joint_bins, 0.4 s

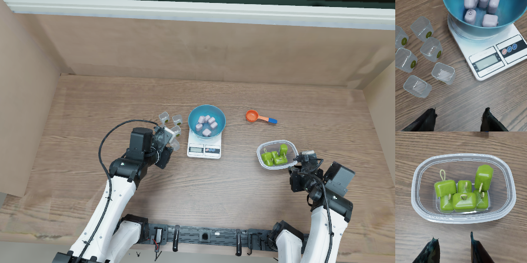R joints -29 50 38 -44 -28 -34, 234 -299 172, 66 16 -73, 22 -97 -1, 23. L joints -9 61 46 -35 13 15, 287 166 190, 58 -32 -74, -48 -88 0, 35. Camera -18 32 928, 46 3 -89, 5 -100 0

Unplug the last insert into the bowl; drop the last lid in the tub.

126 129 129 124 127 126 65 134 114 120 126 132 131 98
